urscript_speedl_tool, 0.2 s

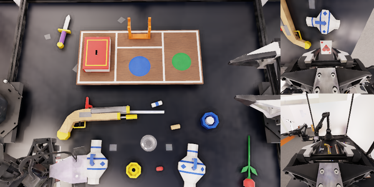R 174 377 132, -100 -5 -1, -1 5 100, 60. L -232 641 -30, 0 100 0, 7 0 -100, 45. Camera 693, -1 96 27, 100 1 0

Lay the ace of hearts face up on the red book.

speedl(in_tool([0.000, 0.000, 0.000, 0.00, 0.00, 0.00]), a=5) # right
rq_move(0) # right
speedl(in_tool([-0.066, -0.224, -0.034, 0.00, -0.01, 0.05]), a=5) # left
rq_move(109) # left
